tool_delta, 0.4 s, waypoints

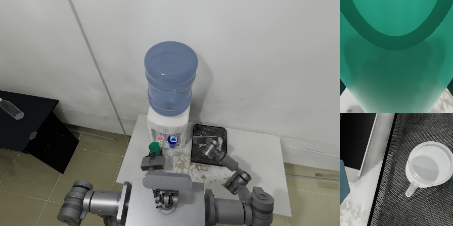R 230 1238 606, -12 84 53, 99 10 7, 82. L -94 1270 513, 12 40 91, 96 -28 -1, 69. Camera 1386, 0 83 56, 100 0 0

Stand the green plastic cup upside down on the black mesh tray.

R499491492500500500500 L507500490497497484493
